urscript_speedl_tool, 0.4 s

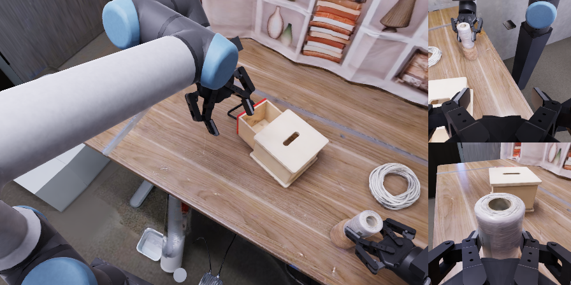R 338 679 176, -52 42 74, 82 0 57, 48. L 40 511 354, 42 69 -60, -82 0 -57, 85. Camera 795, 0 86 51, 100 0 0

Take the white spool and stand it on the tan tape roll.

speedl(in_tool([0.000, -0.001, 0.001, 0.01, -0.01, 0.01]), a=5) # right
rq_move(0) # right
speedl(in_tool([-0.001, -0.001, 0.000, 0.00, 0.00, 0.00]), a=5) # left
rq_move(0) # left
